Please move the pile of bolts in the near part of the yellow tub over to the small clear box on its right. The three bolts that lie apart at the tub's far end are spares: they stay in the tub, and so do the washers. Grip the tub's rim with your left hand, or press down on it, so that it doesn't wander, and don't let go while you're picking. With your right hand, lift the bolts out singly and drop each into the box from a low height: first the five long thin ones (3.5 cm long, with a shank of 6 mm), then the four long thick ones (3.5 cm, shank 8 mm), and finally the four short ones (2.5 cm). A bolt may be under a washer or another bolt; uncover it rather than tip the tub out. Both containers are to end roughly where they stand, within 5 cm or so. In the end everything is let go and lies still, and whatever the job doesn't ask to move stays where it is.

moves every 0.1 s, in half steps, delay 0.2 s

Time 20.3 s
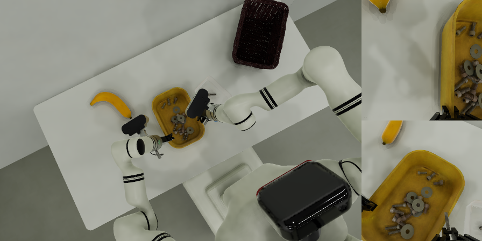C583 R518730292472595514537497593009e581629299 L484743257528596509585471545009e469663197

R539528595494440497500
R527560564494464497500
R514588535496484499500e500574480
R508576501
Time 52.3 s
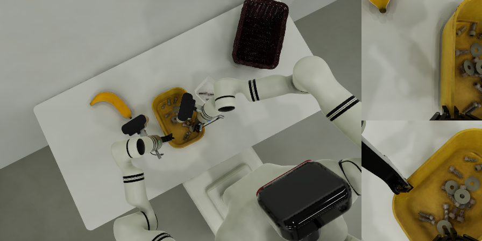C583 R510739272478596484523521595005e575637293 L484743257528596509585471545009e469663197

R497506495506466501519
R492508488508450499512
R493510484512442500500
R490510480512440500500
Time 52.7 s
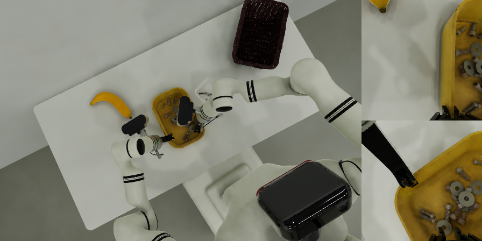C583 R510740272482597484499516599023e572638290 L484743257528596509585471545009e469663197

R491510484512438500500
R491510484512440500500
R491510484512440500500
R492510486510444500500
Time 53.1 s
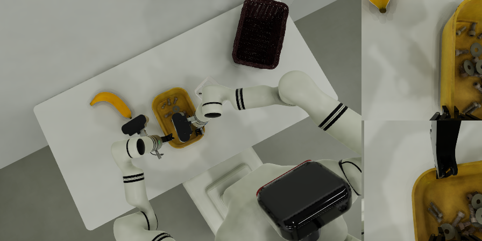C583 R508743269488598486454507589023e566639284 L484743257528596509585471545009e469663197

R492510486510452500500
R496508491506468499500
R497506495504480501500
R498502500502492500500
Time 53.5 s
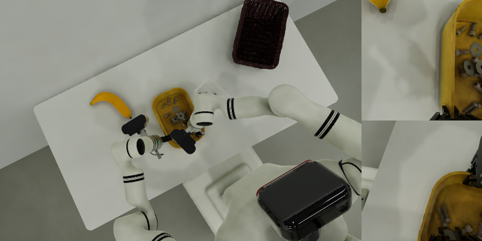C583 R507745266493599490425502566023e561640278 L484743257528596509585471545009e469663197

hold
hold
hold
hold
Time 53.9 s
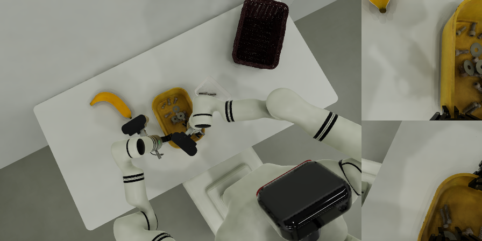C583 R507745267493599490424501565023e560641276 L484743257528596509585471545009e469663197

R500504502
R497508504
R498512502
R498514498
R499514496
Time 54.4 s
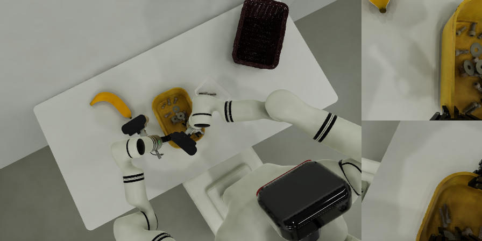C583 R507747267493599490423501564023e560642275 L484743257528596509585471545009e469663197

R499510496
R498510498
R498510500
R498508498
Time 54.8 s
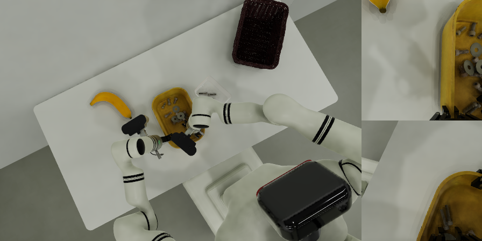C583 R507749267493599490423501564023e559644273 L484743257528596509585471545009e469663197

R498506498
R498504498
R498504498
R498504498
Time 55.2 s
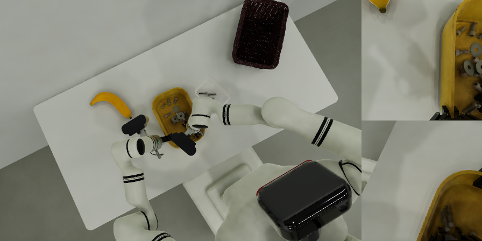C583 R507750267493599490423501564023e559644271 L484743257528596509585471545009e469663197

R498504500
R498504500500502502483
R500500500500500500483
R500500500500500500490
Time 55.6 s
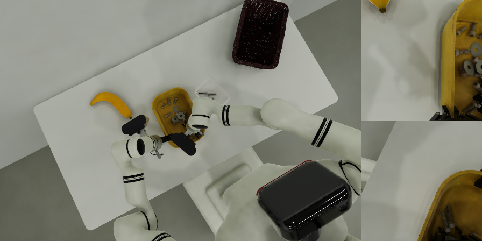C583 R506751266493599490424501565016e559645271 L484743257528596509585471545009e469663197

hold
hold
hold
hold
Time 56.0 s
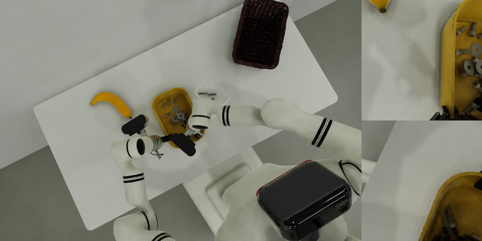C583 R506751266493599490424501565010e559645271 L484743257528596509585471545009e469663197

R501490504
R501480504
R504460509
R508444512
R512430521
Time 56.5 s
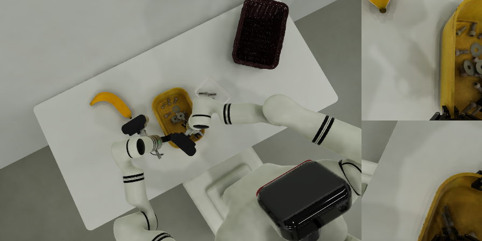C583 R507745266493599490424501565010e561640277 L484743257528596509585471545009e469663197

R514424523
R510444520
R506466511
R504484503
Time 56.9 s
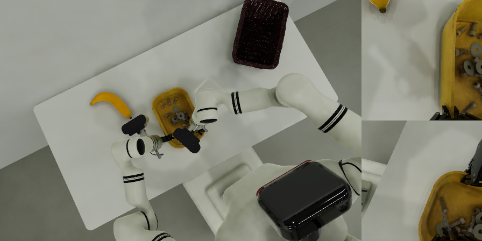C583 R509734270493599490424501565010e563634284 L484743257528596509585471545009e469663197

R500494502
hold
hold
R504498511500508502491
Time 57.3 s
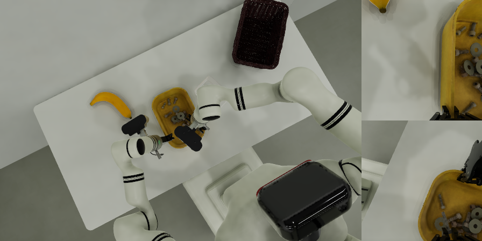C583 R510732271493599490424501565010e566631287 L484743257528596509585471545009e469663197

R508496524498514502491
R520496555497526504491
R527494572497538507491
R535494594498546510491
R538494601496552509491
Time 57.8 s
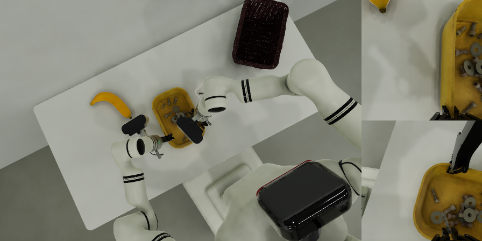C583 R514730282486599490441500581010e574630294 L484743257528596509585471545009e469663197

R541494605496554509491
R542494603496554509491
R537514594496552509491
R533536587496552509491
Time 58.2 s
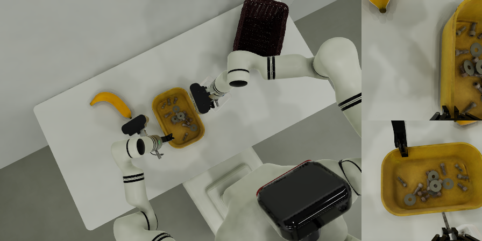C583 R522730303476597495477499597010e588631301 L484743257528596509585471545009e469663197

R523560551497530506491
R512576521500510500491
R503562496
R501538496e496536487
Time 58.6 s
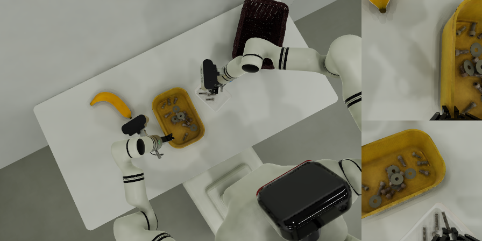C583 R525741313472596499496500600010e594636302 L484743257528596509585471545009e469663197

R500516500500500500514e503522493
R501506496498500500508
R500500498500500502505
R500502498
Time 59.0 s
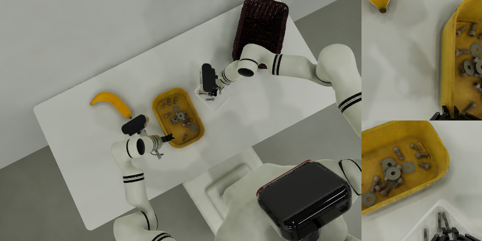C583 R525745313472596499496500600018e593641300 L484743257528596509585471545009e469663197

hold
hold
hold
hold
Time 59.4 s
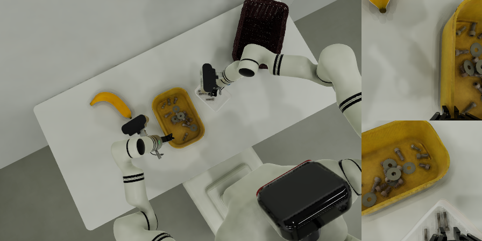C583 R525744312472596499496500600019e594639301 L484743257528596509585471545009e469663197

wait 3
R498468498500500500508
R498436498500500500508
R481422470502476500505
R466426433500454502500
R452456399497444504494
R449484391500444502494
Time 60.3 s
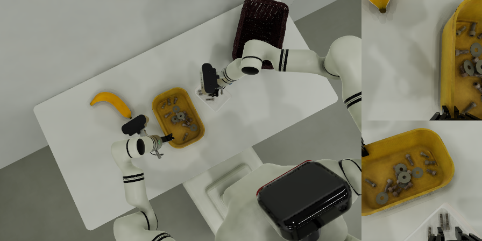C583 R521731303472596493474500597024e591635302 L484743257528596509585471545009e469663197

R447498378498442502500
R447496378498442502500
R448514387498444502500
R448530389498442502500e421538434
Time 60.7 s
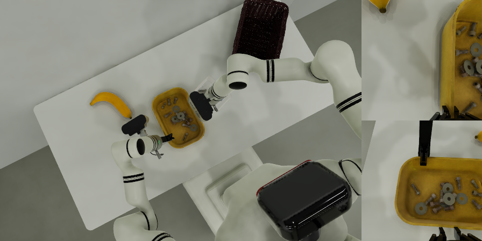C583 R511731279477595481436500577020e580636295 L484743257528596509585471545009e469663197

R464556420498466500500
R475576449498488500500
R486562477
R491538482
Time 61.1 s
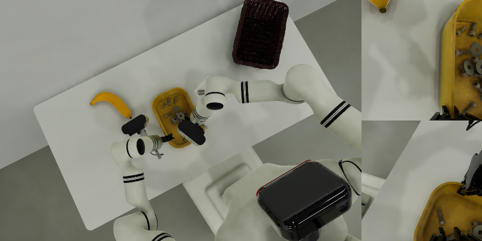C583 R504743266481595476420500560020e569643285 L484743257528596509585471545009e469663197

R493514493
R497502495
R496496499
R496496497
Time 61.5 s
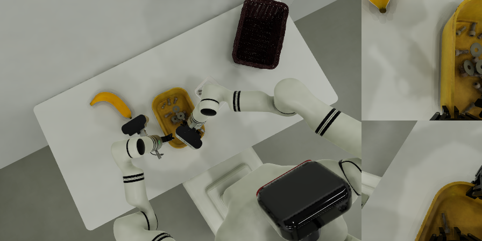C583 R503746264482595476420500561020e567646281 L484743257528596509585471545009e469663197

R496498497
hold
R498498498
R498496498
R498496498
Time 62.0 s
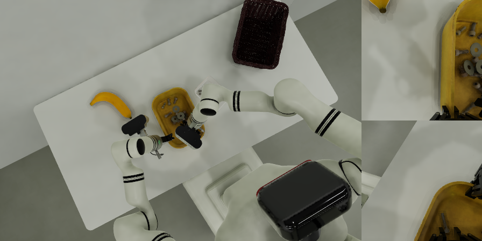C583 R503746264481595476420500561020e567646281 L484743257528596509585471545009e469663197

hold
hold
hold
hold
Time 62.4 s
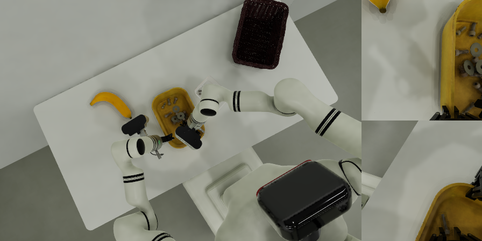C583 R503746264481595476420500561020e566647280 L484743257528596509585471545009e469663197

R498506500
R496512497
R495514495
R495510495
R497510495
R497510493
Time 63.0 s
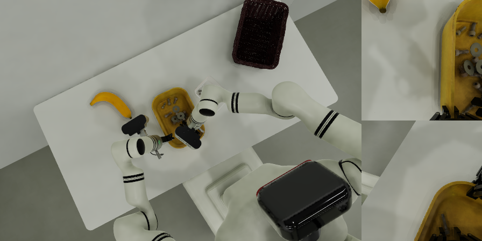C583 R503748264482595476421500561019e566648279 L484743257528596509585471545009e469663197

R497506493
R497502495
R496504497500500500486
R496504497500500500486
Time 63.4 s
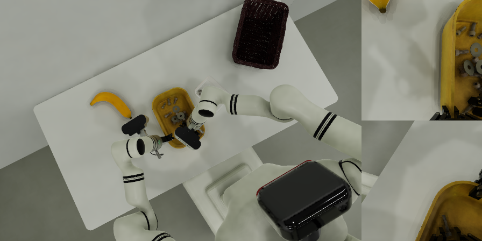C583 R503750264481595476421500561019e565648277 L484743257528596509585471545009e469663197

R497502495498500500493
R499500496
R499500496
hold
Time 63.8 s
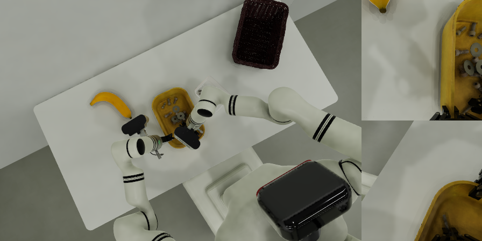C583 R502750264482595475421501561009e564649276 L484743257528596509585471545009e469663197

hold
hold
R502486502
R505470505
R514442521
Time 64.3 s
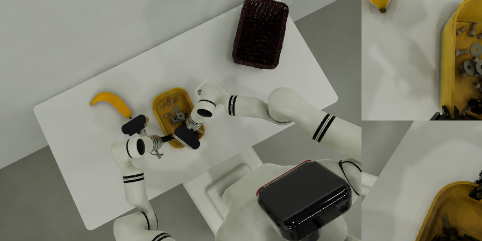C583 R502748263482595475421501561009e566646279 L484743257528596509585471545009e469663197

R519418528
R535414553502518500492
R550420570502538498492
R568456592504550499492
